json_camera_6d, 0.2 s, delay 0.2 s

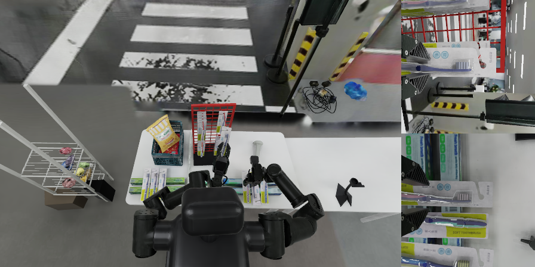R 324 344 1364, -1 46 89, 100 5 -2, 36. L 135 66 1136, 24 -74 63, 97 21 -13, 21. Camera 1429, 1 -54 -84
{"right": {"position": [0.324, 0.344, 1.364], "rotation": [0.049, -0.885, 0.463, 0.999, 0.046, -0.018], "gripper": 0.036}, "left": {"position": [0.135, 0.066, 1.136], "rotation": [0.036, -0.644, -0.764, 0.970, 0.206, -0.128], "gripper": 0.021}}

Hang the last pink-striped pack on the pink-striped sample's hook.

{"right": {"position": [0.324, 0.363, 1.392], "rotation": [0.050, -0.883, 0.468, 0.999, 0.047, -0.018], "gripper": 0.030}, "left": {"position": [0.133, 0.057, 1.153], "rotation": [0.039, -0.644, -0.764, 0.971, 0.205, -0.123], "gripper": 0.013}}
